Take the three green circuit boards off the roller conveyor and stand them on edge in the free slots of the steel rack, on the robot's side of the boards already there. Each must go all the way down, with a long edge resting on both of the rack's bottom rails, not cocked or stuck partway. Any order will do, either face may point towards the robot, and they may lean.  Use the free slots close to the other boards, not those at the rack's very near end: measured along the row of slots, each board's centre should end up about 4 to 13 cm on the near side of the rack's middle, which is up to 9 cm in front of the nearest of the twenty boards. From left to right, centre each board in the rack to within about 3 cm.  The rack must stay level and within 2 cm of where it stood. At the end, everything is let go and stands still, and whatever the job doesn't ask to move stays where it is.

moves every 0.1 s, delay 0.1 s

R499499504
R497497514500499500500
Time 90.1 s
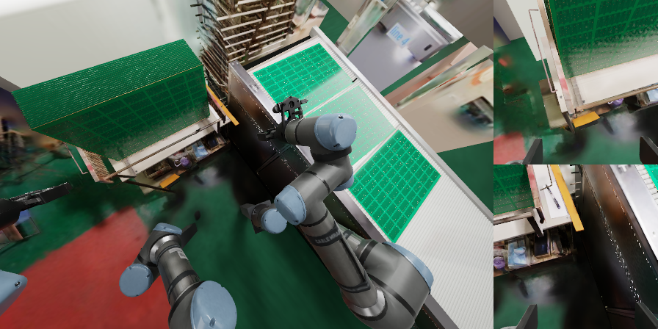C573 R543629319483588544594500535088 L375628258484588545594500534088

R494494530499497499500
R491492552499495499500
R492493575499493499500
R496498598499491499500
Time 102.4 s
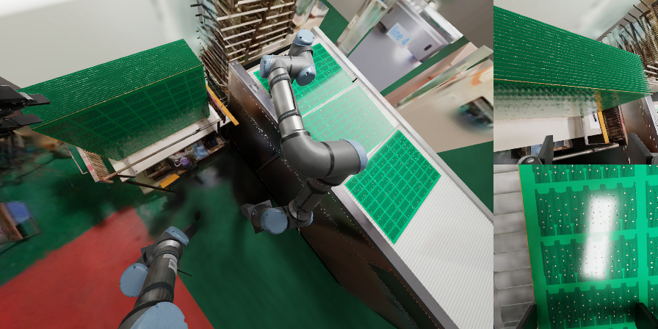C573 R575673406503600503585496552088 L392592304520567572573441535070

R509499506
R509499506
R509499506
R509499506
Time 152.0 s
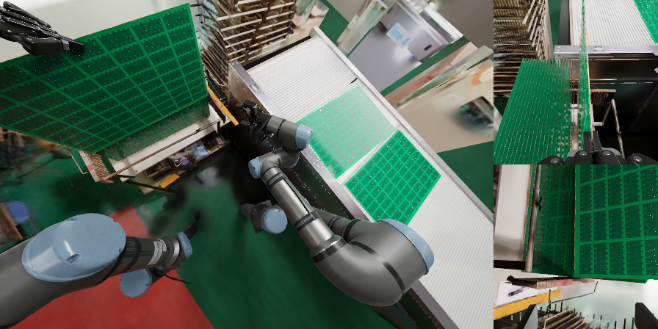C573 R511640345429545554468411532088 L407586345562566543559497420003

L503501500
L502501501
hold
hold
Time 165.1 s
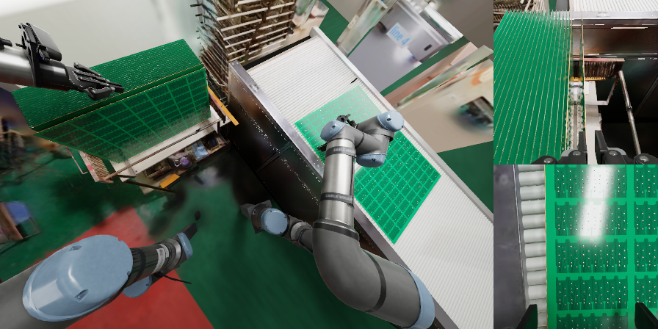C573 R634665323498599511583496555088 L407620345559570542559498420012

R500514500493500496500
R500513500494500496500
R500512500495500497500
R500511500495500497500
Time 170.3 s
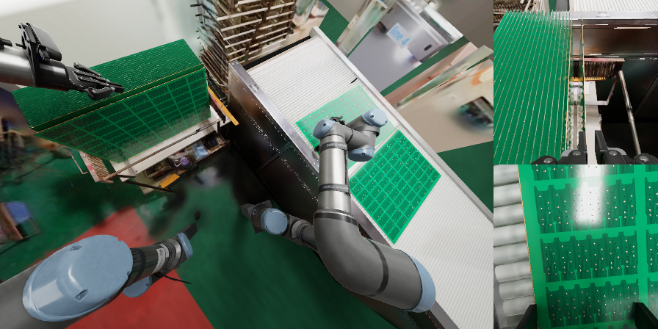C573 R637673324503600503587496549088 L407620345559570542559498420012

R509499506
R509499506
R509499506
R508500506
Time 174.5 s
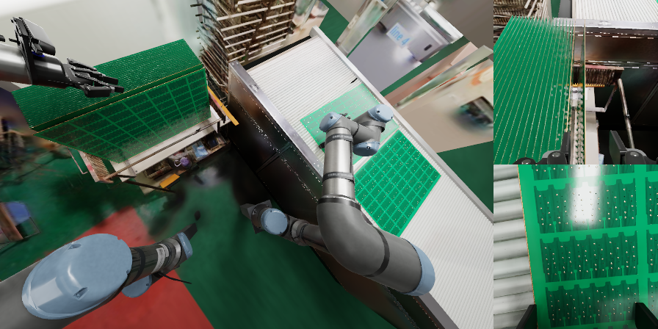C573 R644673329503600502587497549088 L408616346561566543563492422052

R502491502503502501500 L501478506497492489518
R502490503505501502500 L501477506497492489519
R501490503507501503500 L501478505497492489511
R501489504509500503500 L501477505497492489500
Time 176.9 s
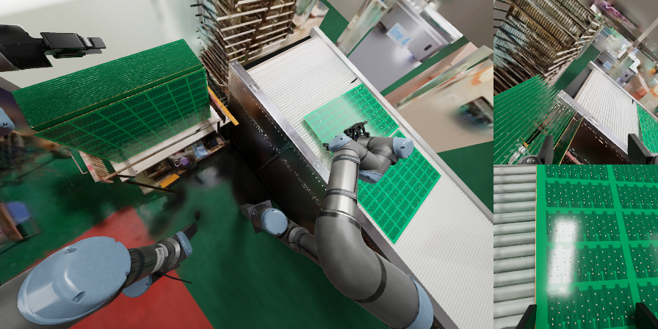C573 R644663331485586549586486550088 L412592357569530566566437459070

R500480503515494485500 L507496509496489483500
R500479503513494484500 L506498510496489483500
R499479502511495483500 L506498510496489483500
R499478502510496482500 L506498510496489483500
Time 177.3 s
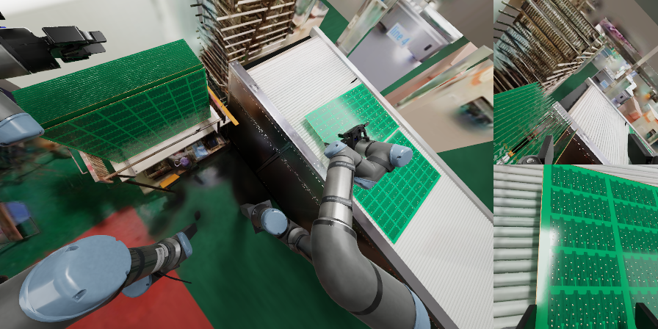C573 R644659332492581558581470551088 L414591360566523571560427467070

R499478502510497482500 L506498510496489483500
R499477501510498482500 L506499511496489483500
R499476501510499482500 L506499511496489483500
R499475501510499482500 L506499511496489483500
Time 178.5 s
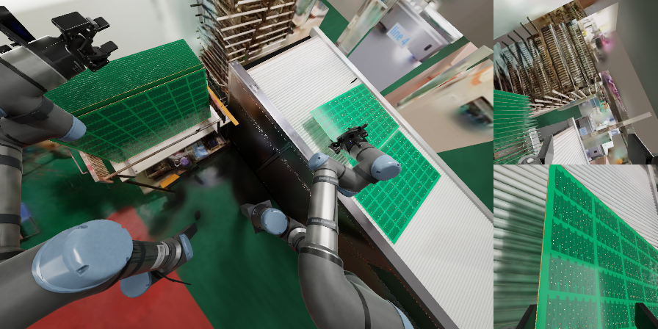C573 R644644332520564574560432542088 L417589366553507585535407487070

R502476501507501489500 L503500507497493489500
R502475502507501489500 L503500507497493489500
R503474502507501490500 L503500507497493489500
R503474502508501490500 L503500508498493489500
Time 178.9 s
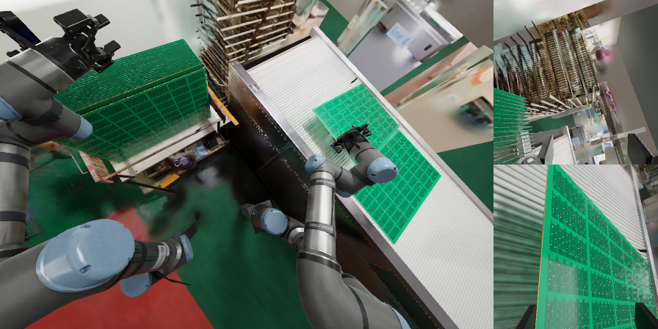C573 R645638333526557578554425537088 L418589368548505587527404491070

R502479502506501492500 L502500506498494492500
R502479502506501492500 L502500506498494492500
R502478502505501492500 L502500505498495492500
R503477502506500492500 L502500506498495492500
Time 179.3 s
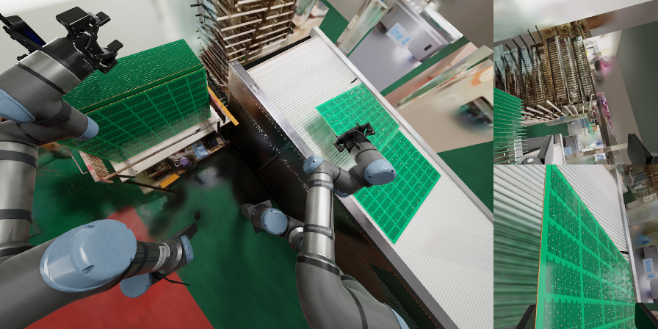C573 R645633333530551580549419533088 L419588370544503590520402494070

R503476503505500492500 L503500505498495492500
R503477503505500492500 L502500505498495492500
R503477503505500493500 L502500505498495493500
R503478503505500493500 L502500505498495493500
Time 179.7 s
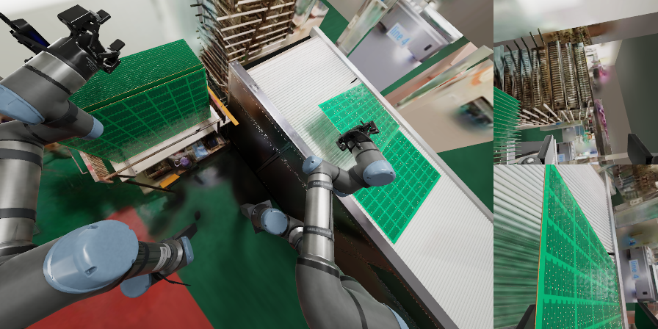C573 R646628334534546582544415530088 L419588371540502592514401496070

R503479503505500494500 L502500504498496494500
R503480503504500494500 L502500504498496494500
R503482503504500495500 L502500503499496495500
R502485502503500496500 L501500502499497496500
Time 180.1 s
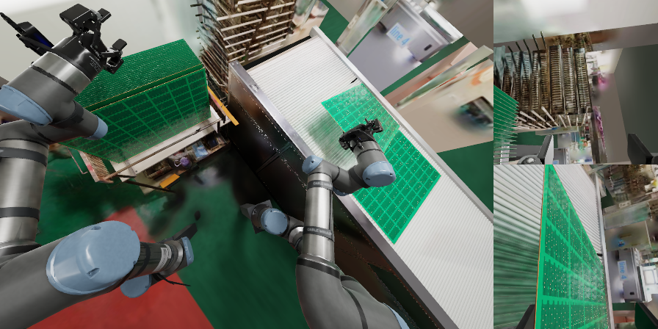C573 R647624334536541584540412526088 L420588372537501593509400498070

R502487502503500496500 L501500502499498496500
R501488502502500496500 L501499502499498497500
R501488502502500496500 L501499502499498497500
R501489502502499497500 L501499502500498497500
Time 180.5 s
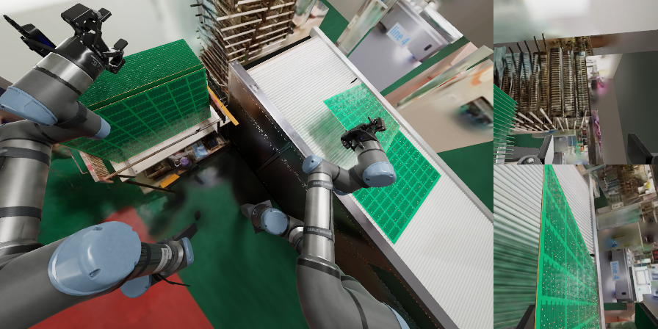C573 R647621334537539584537411525088 L420588373535501594506400499070

R501489502502499497500 L501499501500498497500
R501490502502499497500
R501491502 L501500501
R502492502 L501501501499499498500
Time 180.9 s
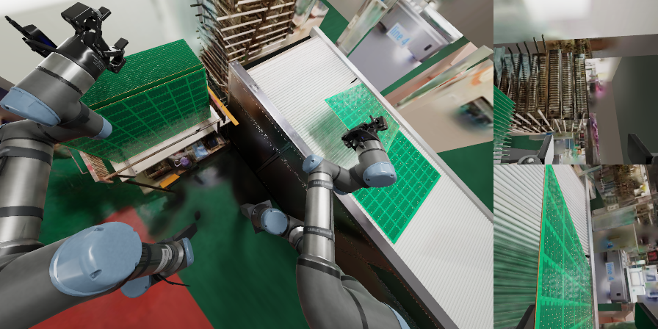C573 R648619335538536585535409523088 L420588373534500594504400499070

R502493502501500498500
R502493501 L500501501
R501494501 L500501501499499498500
R501494501501500498500
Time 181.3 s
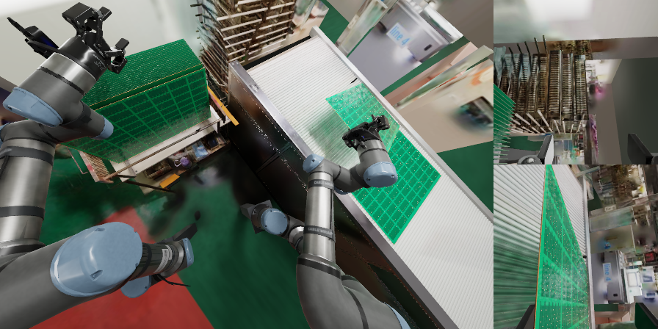C573 R648617335538536585534409523088 L420588373533500594502400499070

R501494501 L500499501
R501493501
R501493502502500498500 L501499501500499499500
R501494502
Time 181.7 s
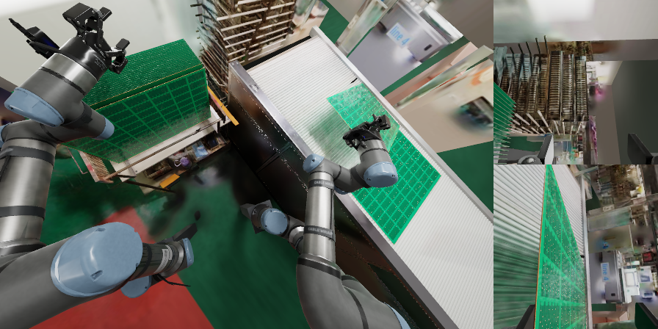C573 R648616335538535586533408522088 L420588373532500595501400500070

R501494502
R501495502 L500498500500499499500
R500495502 L500499500
R500495502 L500499500
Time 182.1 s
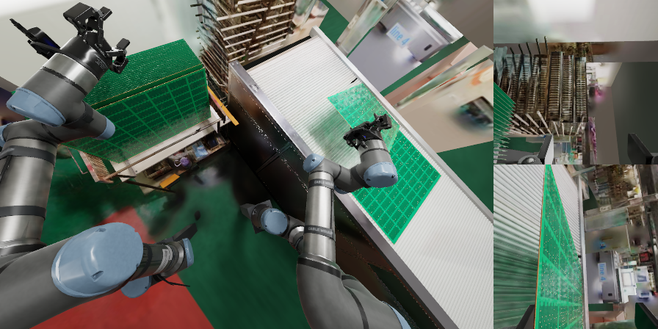C573 R648615335539533586532408521088 L420588374532500595500400500070

R500496501501500499460
R500497501500500499460
R500498501500500499460
R500498501
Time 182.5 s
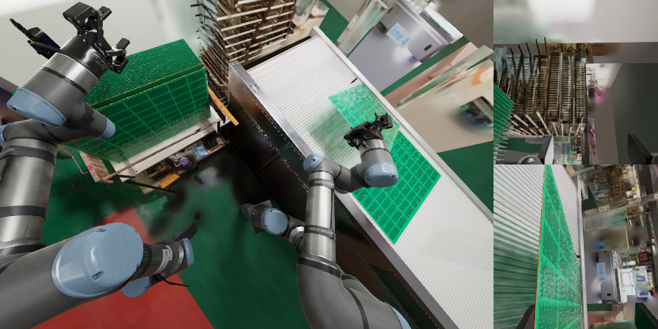C573 R649615335539533586532407521075 L420588374531500595500400500070

R500498501500500499460
R499499501500500500460
R499499500500500500460
R500500500500500500460
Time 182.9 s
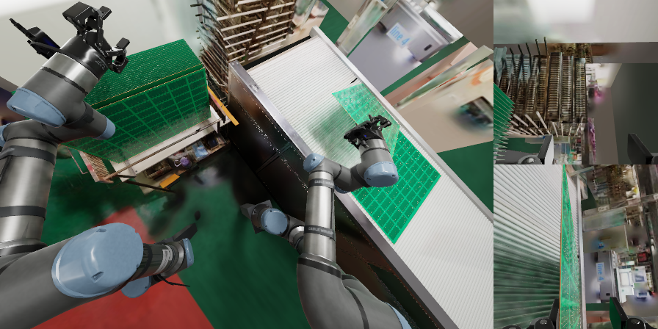C573 R648614335539533586531407521038 L420588374531500595500400500070

R500500500500500500463
R500500500500500500477
R500500500500500500490
R500500500500500500492
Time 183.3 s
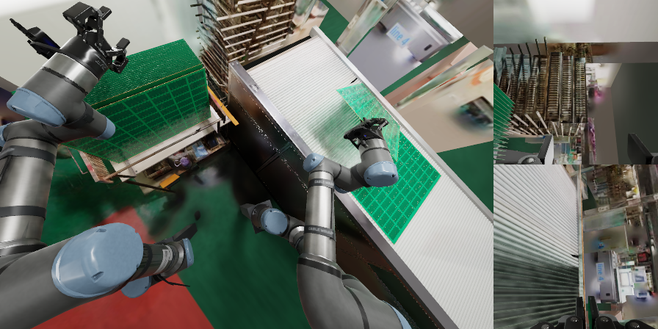C573 R648614335539533586531407521003 L420588374531500595500400500070

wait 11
R496498497502500499497
R493497495503500497497
R489495492506500492497
R487494491509500488497
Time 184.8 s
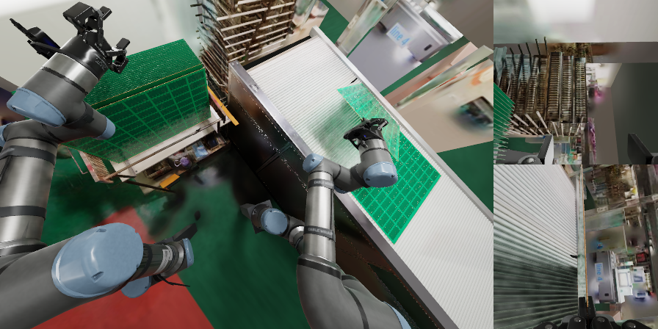C573 R647614335540531586530407520003 L420588374531500595500400500070

R489495492507500489497
R489493492509500486497
R489491492510500485497
R490486492511500483497
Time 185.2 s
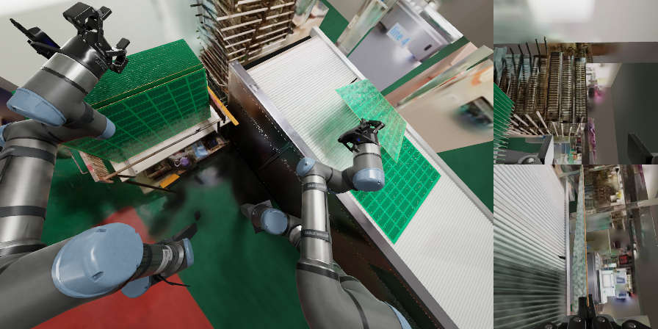C573 R645612333542520588520403513004 L420588374531500595500400500070

R490482492511500483497
R493485494509500486497
R495483496507500489497
R497482497506500491497
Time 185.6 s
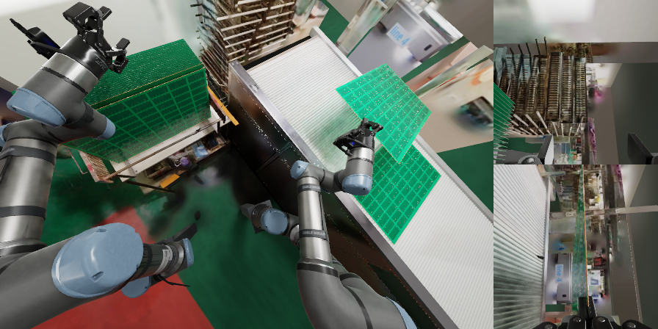C573 R642608331544507590507400504004 L420588374531500595500400500070

R498480498505500492497
R498484499504500494497
R499488500503500496497
R499492500
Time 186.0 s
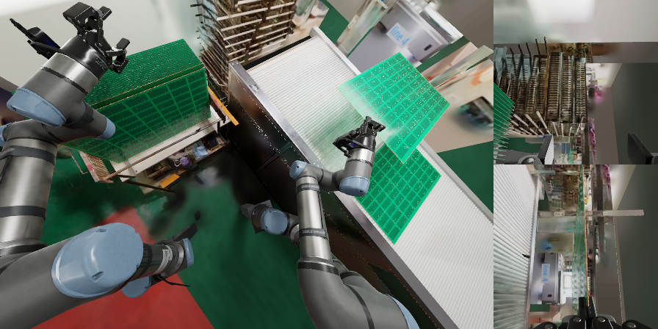C573 R642604331544501590501400501004 L420588374531500595500400500070

R500496500
R500498500
hold
hold
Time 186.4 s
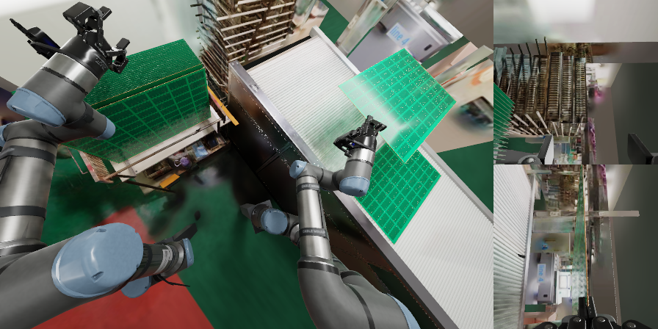C573 R642603331544500590500400500004 L420588374531500595500400500070

hold
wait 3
R493499505500498500497
R474497517500492500497
R443494535500483500497
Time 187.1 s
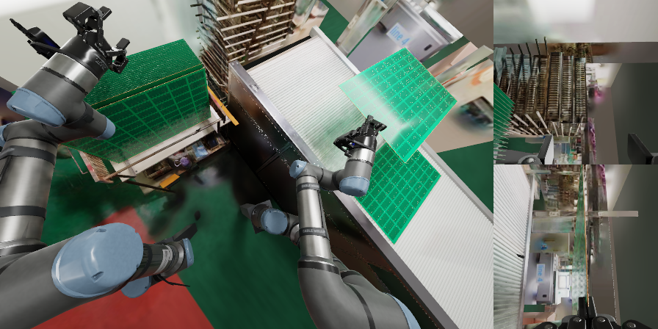C573 R641603331544499590500400500004 L420588374531500595500400500070

R404490551500473500497
R364486562501462500497
R382487550501468500497
R354485547501461499497
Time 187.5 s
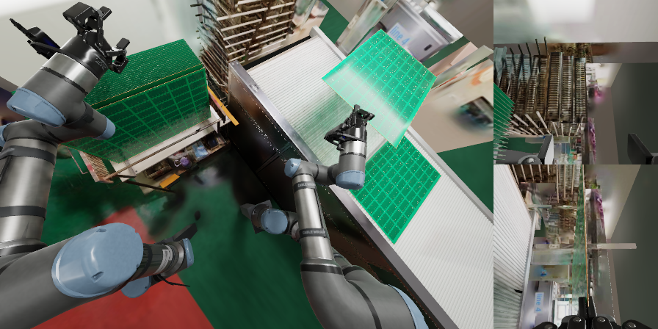C573 R618601344522499598500400499004 L420588374531500595500400500070

R390489531501471500497
R357486526501463499497
R390489516501472500497
R354485508501463499497
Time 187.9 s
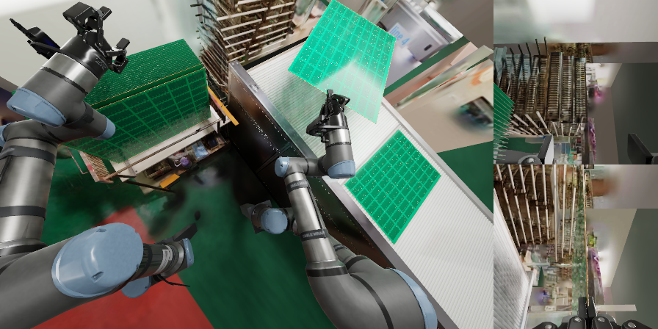C573 R587598353494498600500400498004 L420588374531500595500400500070

R387488503501471500497
R354485490501462500497
R388488489501471500497
R361485474501463500497
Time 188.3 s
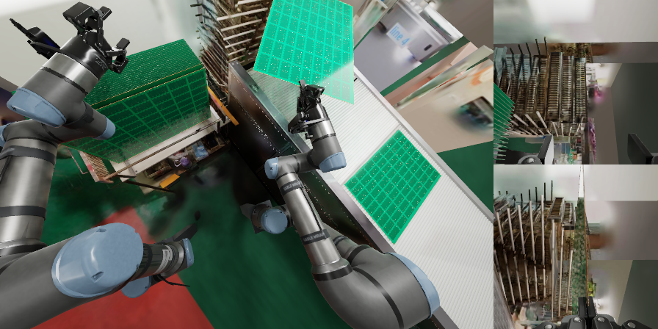C573 R556595353467498594500400497004 L420588374531500595500400500070

R395489476501472500497
R375486461502466500497
R368485447502463500497
R393488454502470500497
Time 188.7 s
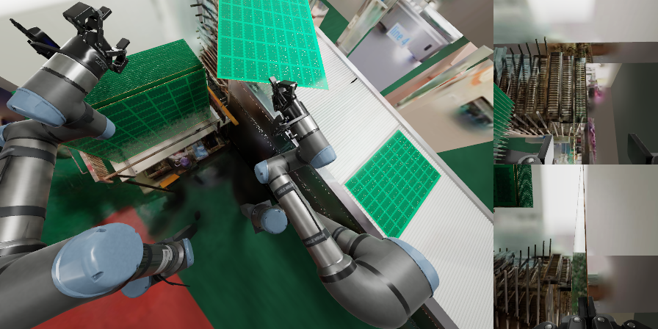C573 R528592347443497582501400496004 L420588374531500595500400500070

R395488446501469500497
R410489447501472500497
R428491453501477500497
R450493465501484500497
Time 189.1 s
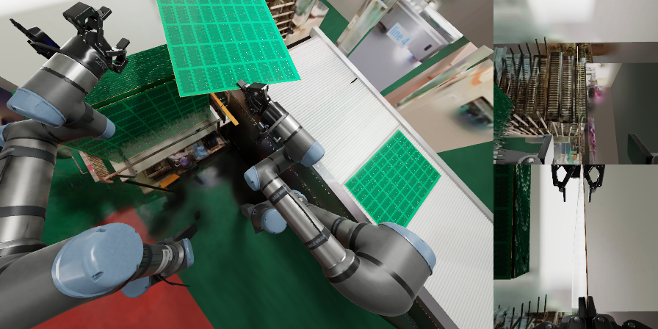C573 R503589335424496565502400496004 L420588374531500595500400500070

R470495478500490500497
R484497488500495500497
R493498493
R497499496
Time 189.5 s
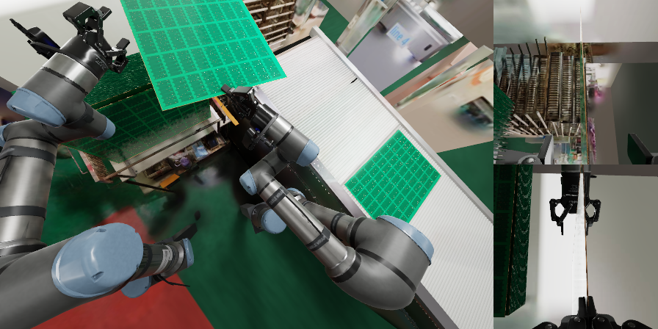C573 R495588330419496559502400495004 L420588374531500595500400500070

R499499498
hold
hold
hold
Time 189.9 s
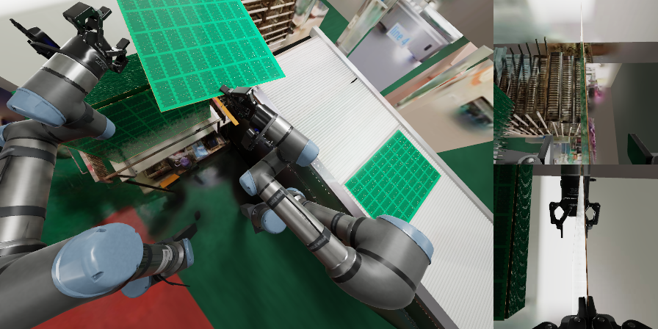C573 R495588329419496559502400496004 L420588374531500595500400500070

hold
L503499503500499500469
L506499505500499500469
L508499507500499500469
L510499507
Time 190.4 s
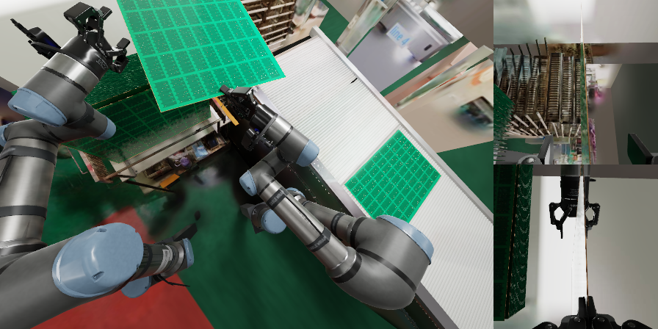C573 R495588329419496559502400496004 L421588374531500595500400500059

L510499507500499500481
L509499507
L508499506
L507499506
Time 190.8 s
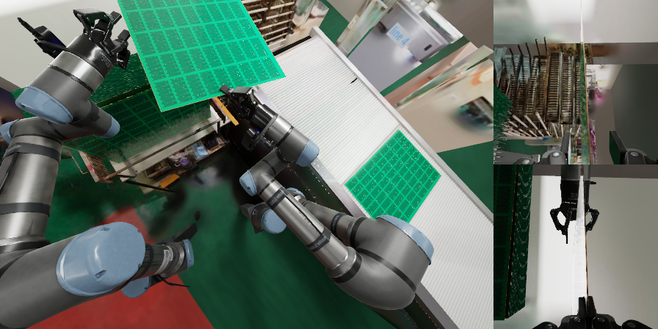C573 R495588329419496559502400496004 L423588376530500595500400500039

L507499505
L507499505
L506499504
L506499504
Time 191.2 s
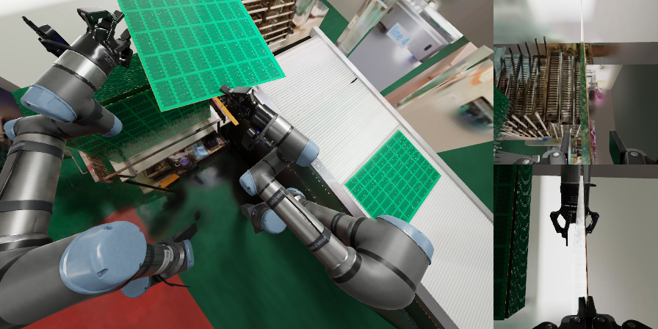C573 R495588329419496559502400496004 L424588377530500595500400500039

L505499503
L505499503
L504499503500499500500
L504499503
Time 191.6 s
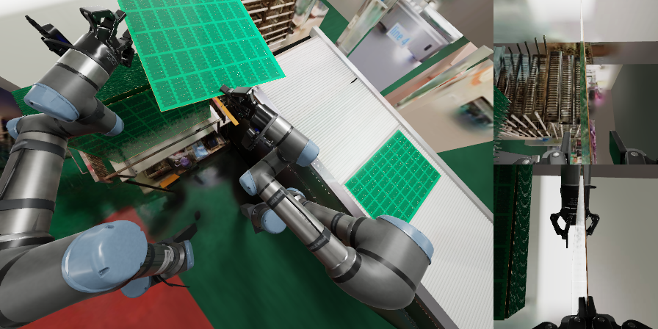C573 R495588329419496559502400496004 L425588378530500595500400500039

L504499503
L504499503
L504499503
L504499503
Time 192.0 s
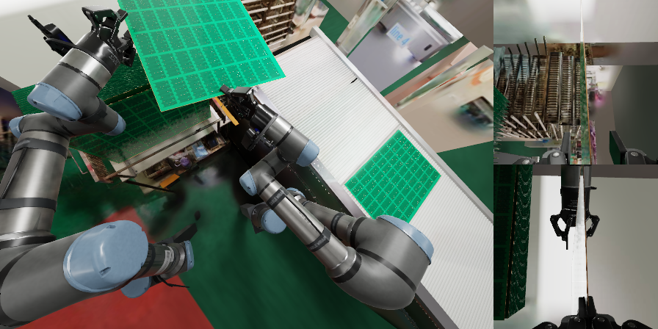C573 R495588329419496559502400496004 L426588379529500596500400500039

L504499503
L504499503
L504499503
L504499502
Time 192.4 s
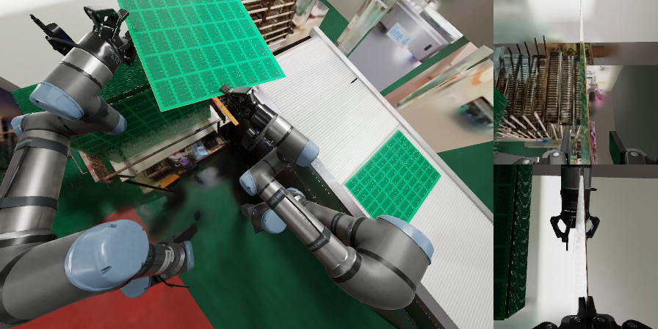C573 R495588329419496559502400496004 L427588379529500596500400500039

L503499501500500500461
L502499501500500500461
L502499500500500500461
hold
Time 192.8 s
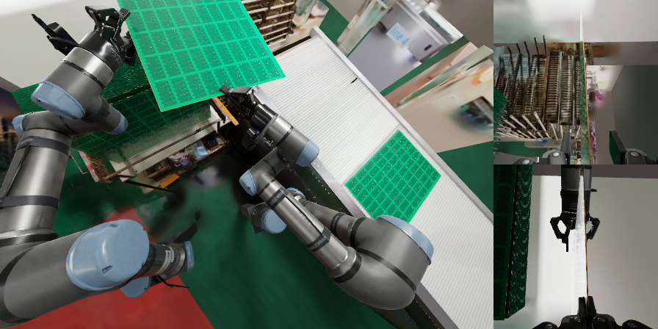C573 R495588329419496559502400496004 L428587380529500596500400500028

L501500500500500500472
L500500500500500500488
hold
hold
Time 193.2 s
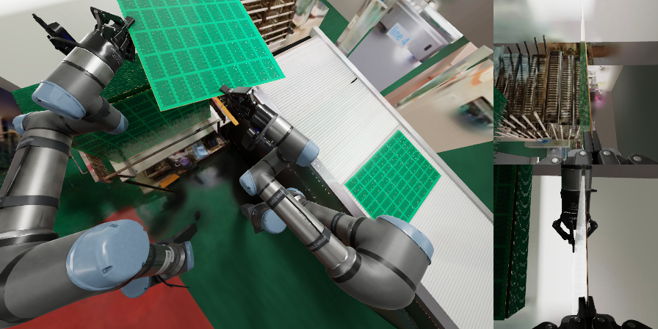C573 R495588329419496559502400496004 L428587380529500596500400500003

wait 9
R500500500500500500532
R500500500500500500532
R500500500500500500532
R500500500500500500532
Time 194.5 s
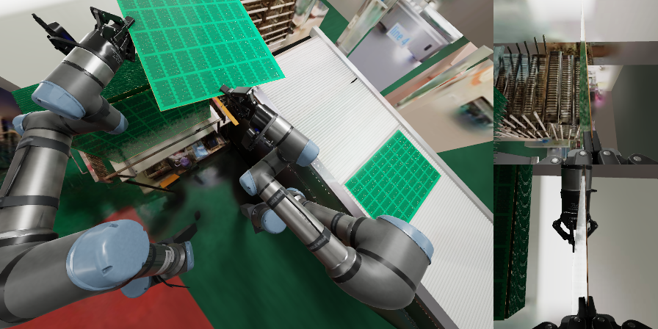C573 R495588329419496559502400495015 L428587380529500596500400500004

R500500500500500500520
R500500500500500500506
hold
hold
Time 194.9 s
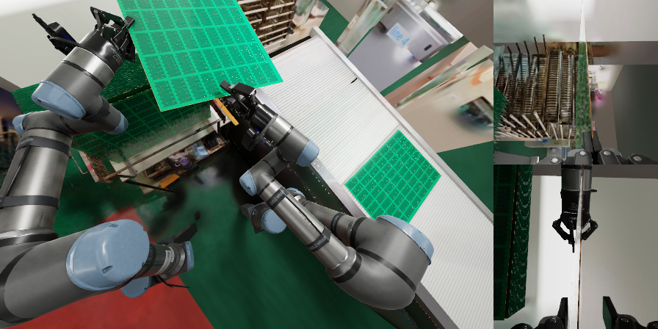C573 R495588329419496559502400495035 L428587380529500596500400500004

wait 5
R502500495
R504500491
R506501485
R508503482
R508503483
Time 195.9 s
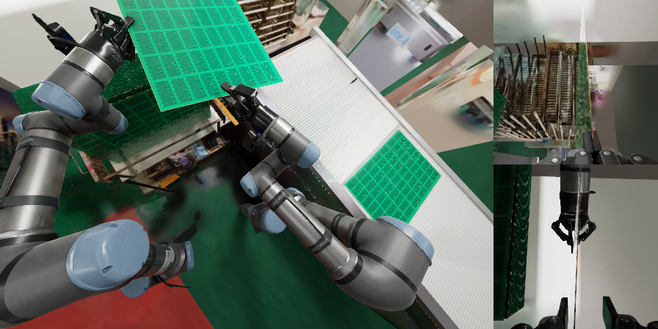C573 R496587327419495559502400495035 L428587380529500596500400500004

R508501482
R508500482
R508499482
R508495483
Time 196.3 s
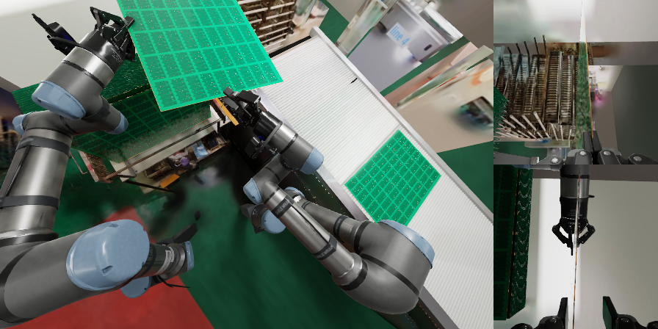C573 R498587322419495559503400495035 L428587380529500596500400500004

R508491484
R507488485
R506489488
R505487490 L498497500500501501497
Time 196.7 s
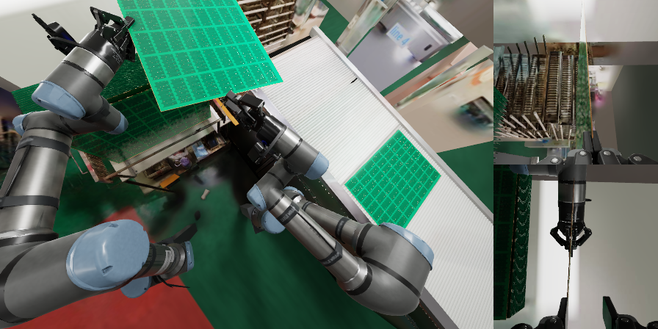C573 R500585318419495559502400495035 L428587380529500596500400500004

R506484491 L495495500499502503497
R506482491 L492492500499502504497
R506483492 L491491499499502504497
R508485492 L489488498499505506497
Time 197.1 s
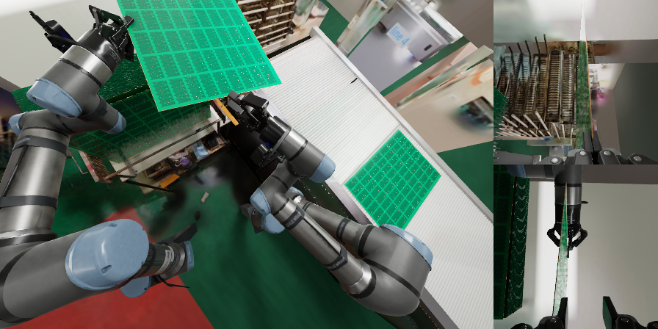C573 R501581316419495559502400495035 L427587380530502595502400501004

R510487493499500499500 L488485496498507508497
R513488493 L486483495498509509497
R514490493498500498500 L485482494497510510497
R516497496498500498500 L488483492498512510497
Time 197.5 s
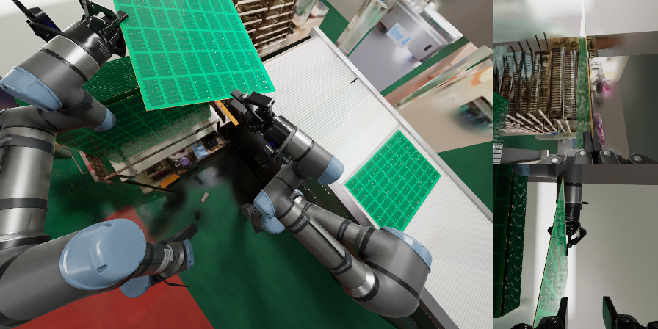C573 R504578314419496559502400496035 L424584379536506593508400503003

R516504498497500497500 L491484490498513510497
R517510501497500497500 L494486488498515510497
R515511502497500497500 L496488489499513509497
R514514503497501497500 L498489487499514508497
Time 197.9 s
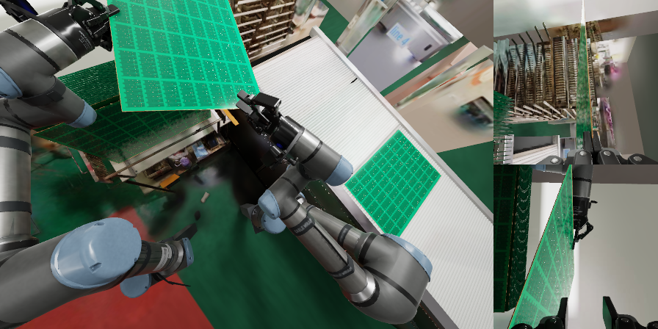C573 R507578314419499559500400498035 L422581377545511588517402504003

R513517505497501497500 L499490486499514508497
R512520506497501497500 L500490484499515508497
R511520506497500498500 L501491485499514507497
R509521507497500497540 L501492484500514508497
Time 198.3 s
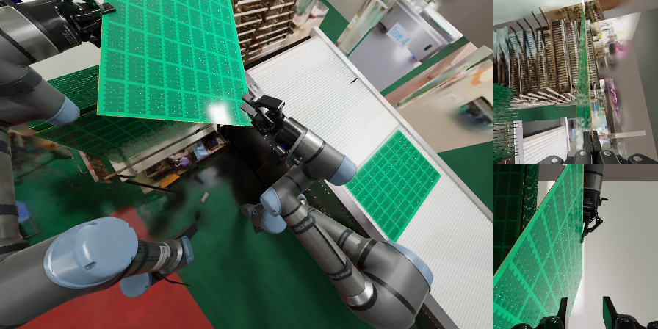C573 R511581315419502559498400500035 L422579374555516582524403502003

R507522508497500497540 L501492483500514508497
R507523509497500497540 L502492481500515508497
R505522509497500497540 L501493482500513508497
R504522509497501497539 L502493480501513508497
